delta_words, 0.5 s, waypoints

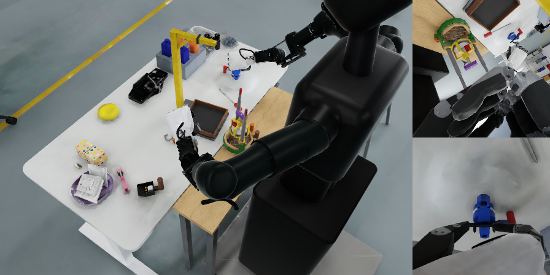R 151 1058 1242, 4 90 43, -100 0 8, 29, tips -15 119 192, -16 175 200, -26 128 150, -48 134 143, -69 139 137. L -33 865 767, 54 54 65, -47 -44 76, 17, tips 57 136 191, 60 177 200, 60 135 146, 80 139 136, 101 145 128. Camera 1143, 0 78 62, 100 0 0

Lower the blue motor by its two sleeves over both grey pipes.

R left 4 down 24 away 12 tipaway 4 ccw 1 open 6t500500500i500500500 L right 0 open 5t500500500
